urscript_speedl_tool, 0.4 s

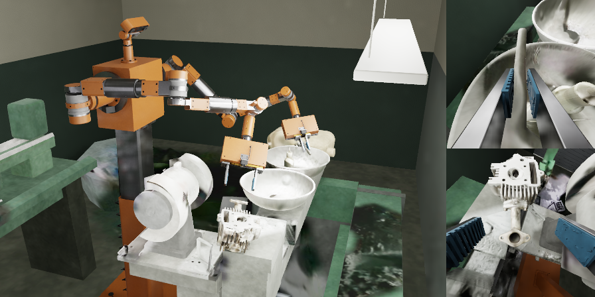R 57 658 1446, -16 72 -67, -98 -19 3, 88. L 387 733 2008, 18 66 -73, -98 14 -12, 15. Camera 880, 0 34 94, 100 0 0

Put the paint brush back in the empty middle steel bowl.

speedl(in_tool([0.054, 0.039, -0.067, 0.00, 0.00, 0.00]), a=5) # right
rq_move(2) # right
speedl(in_tool([0.230, 0.107, 0.035, -0.03, 0.03, -0.05]), a=5) # left
rq_move(255) # left
